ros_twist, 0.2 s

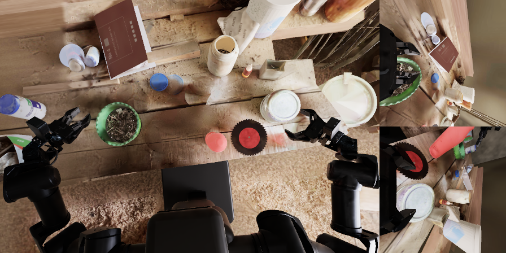R 326 -448 142, 59 59 -55, 70 -71 0, 101. L 432 396 222, 70 -47 -53, -56 -83 0, 46. Camera 287 -45 940, 7 3 -100, -10 -99 -4

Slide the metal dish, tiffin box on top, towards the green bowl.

right_twist: {linear: {x: 0.027, y: -0.057, z: -0.004}, angular: {x: -0.03, y: 0.01, z: -0.05}}
right_gripper: {position: 0.101}
left_twist: {linear: {x: 0.000, y: 0.000, z: 0.000}, angular: {x: 0.00, y: 0.00, z: 0.00}}
left_gripper: {position: 0.046}
